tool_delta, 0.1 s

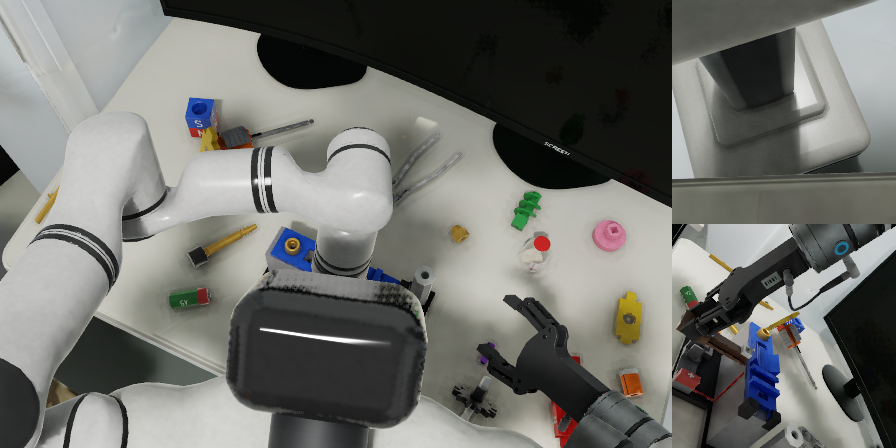R 192 790 237, -54 41 74, 36 -68 64, 62. L -17 861 231, -12 97 -23, -89 -1 45, 30. Camera 981, 0 91 42, 100 0 0

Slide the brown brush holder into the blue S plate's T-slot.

R500500500 L496495509500500501470
